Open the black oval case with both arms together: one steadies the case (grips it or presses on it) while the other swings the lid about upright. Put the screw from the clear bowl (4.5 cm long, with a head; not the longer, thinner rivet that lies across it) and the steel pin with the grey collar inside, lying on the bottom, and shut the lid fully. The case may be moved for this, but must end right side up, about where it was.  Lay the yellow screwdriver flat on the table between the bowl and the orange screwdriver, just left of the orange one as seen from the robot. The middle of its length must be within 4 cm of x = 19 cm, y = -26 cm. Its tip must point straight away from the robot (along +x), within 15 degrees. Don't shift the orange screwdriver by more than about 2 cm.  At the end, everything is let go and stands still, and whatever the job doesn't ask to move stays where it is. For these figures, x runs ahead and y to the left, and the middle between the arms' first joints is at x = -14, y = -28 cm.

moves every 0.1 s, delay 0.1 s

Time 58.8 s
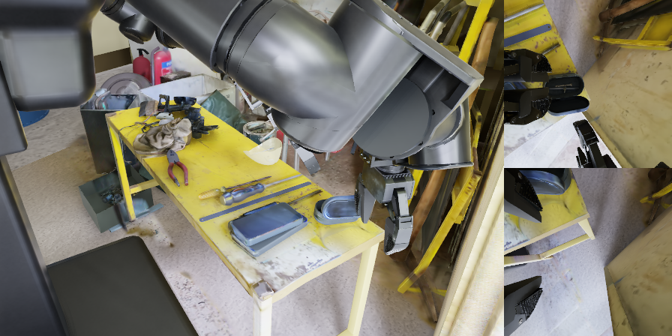C531 R559627390500600500520500402081e520528330 L536609431553582479503474404010e435539490

L495497501
L495498502
L495498502
L496499502
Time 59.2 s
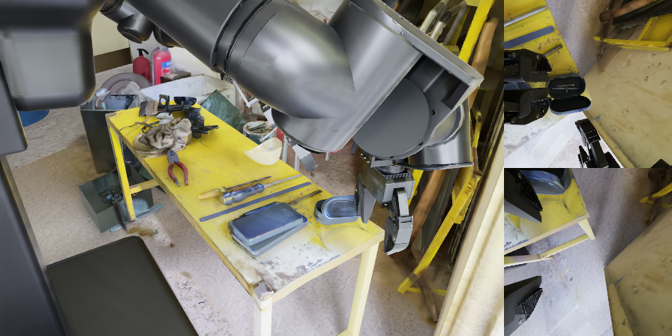C531 R559627390500600500520500402081e520528330 L534607431553582479503473404010e434539492

L497499501
hold
hold
hold
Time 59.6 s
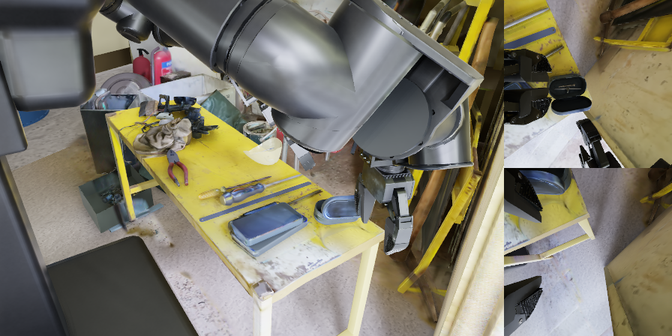C531 R559627390500600500520500402081e520529330 L533607431553582479503473404010e432539493

hold
R498499511 L494499505500500499507
R495498522 L489497509500500498507
R494495526 L483495515499499497515
R497494521 L481492516499499496512
R498495520 L478493519499500496519
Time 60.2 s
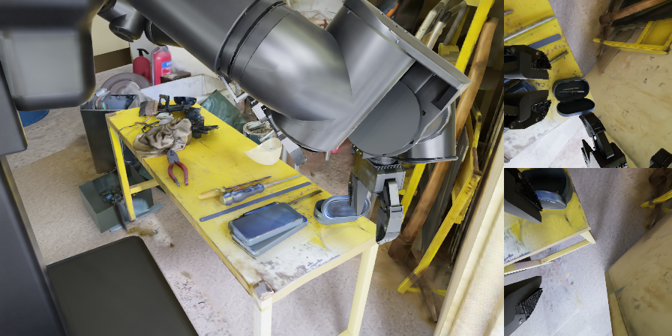C531 R557626397500600500520500402081e520530334 L528606435555581479503473404020e426539497

R496497522 L478492518499500496514
R496500522 L477492520500500496520
R496503523 L477492518499500495514e464498512
R496507524 L479493518499500496518e465498510
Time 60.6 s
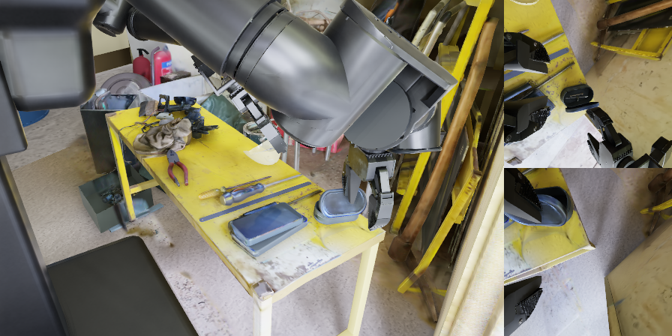C531 R555626406500600500520500402081e520532340 L519602443560577478501472404040e413538504

R497511523 L481494516499499497512
R497512520 L486494512500500497512
R498512517 L489496509500500498508
R500510511 L494498505499500499505
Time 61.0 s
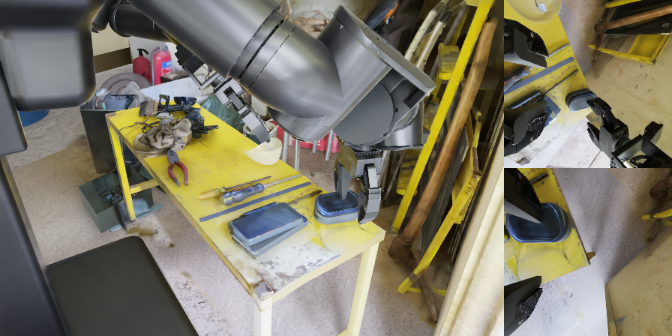C531 R553630415500600500520500402081e520535348 L511600449563574477499471404056e402536507

R501508506 L499499502
R502505501
R501503499
R500498499
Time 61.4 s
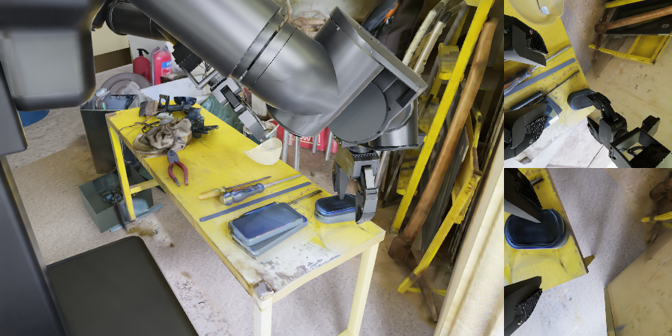C531 R553632418500600501520501402082e520535352 L510600449563574477499470404059e400535508

R499494501
R498494507
R499496511
R499497512
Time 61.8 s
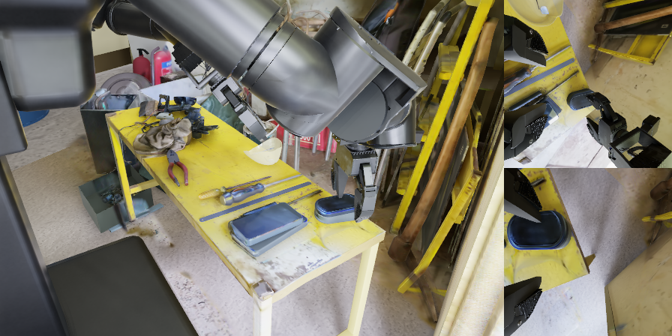C531 R553631419500600500520500402082e520535352 L510600449563574477499470405059e400535508

R501498508
R501499505
R500500505
R500501505
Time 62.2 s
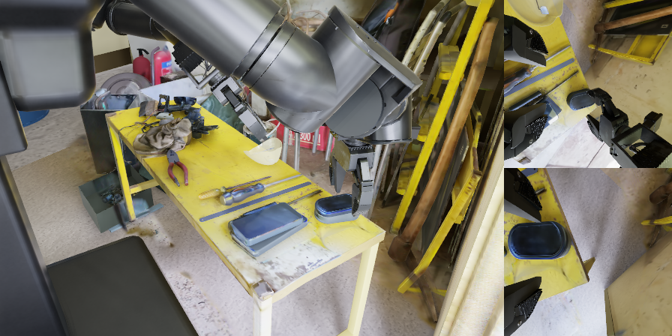C531 R552631422500600500520500402082e519535355 L511600449563574477499470405059e400535508

R500501505
R501500505
R501500505
R501500502
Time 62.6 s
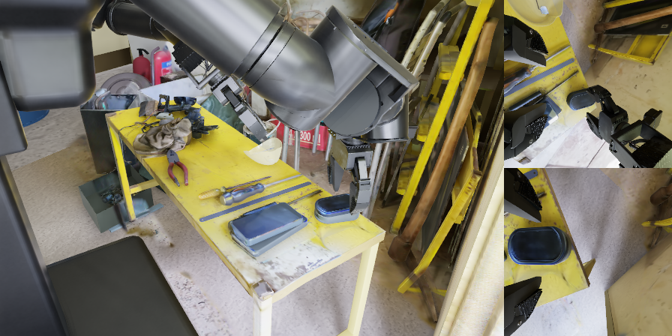C531 R551631425500600500520500402082e519536357 L511600449563574477499470405059e400535508

hold
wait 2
R504503502
R506506503500499500500
R505506503
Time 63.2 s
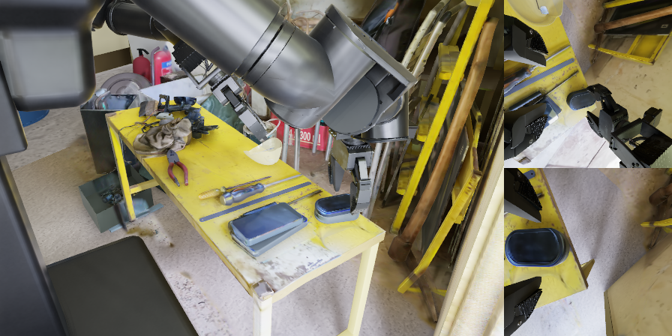C531 R552632425500600500520500402082e519535359 L511600449563574477499470405059e400535508

R504506501
R502507500
R500507500
R500507499
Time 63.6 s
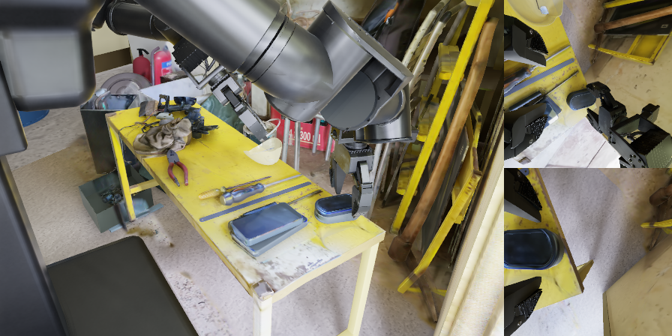C531 R553635426500600500520500402082e519535362 L511600449563574477499470405059e400535508

R500505500
R500502500500499500474
R500500500500499500474
R501500500500499500477
